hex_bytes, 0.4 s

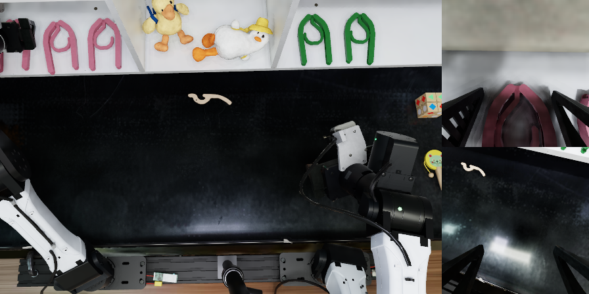R 232 737 152, -17 86 49, 95 1 32, 92. L -483 784 489, -2 65 76, 100 1 3, 91. Camera 891, 1 97 24, 100 -1 0

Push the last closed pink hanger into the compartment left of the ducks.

80080080080080080000071385164F7F07A680B000
